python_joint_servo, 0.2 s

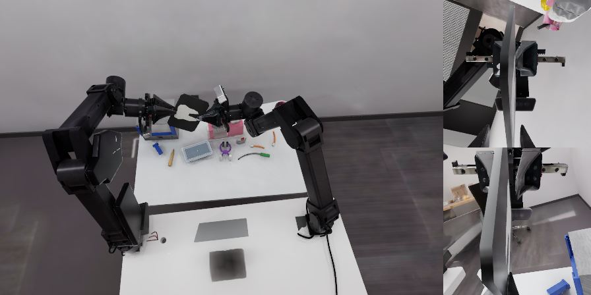R joints 26 132 71 76 -72 31, 371 52 231, -13 99 10, 94 15 -31, 4. L joints 1 106 85 -59 70 -117, 372 139 287, 4 -94 -33, 94 14 -31, 21. Camera -115 12 931, 46 -3 -89, -10 -100 -2
right.servo_j([0.460, 2.301, 1.235, 1.333, -1.250, 0.536])
right.gripper.move(0.004)
left.servo_j([0.009, 1.853, 1.491, -1.025, 1.227, -2.049])
left.gripper.move(0.021)

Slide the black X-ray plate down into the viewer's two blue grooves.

right.gripper.move(0.000)
left.servo_j([-0.022, 1.834, 1.449, -0.897, 1.204, -2.161])
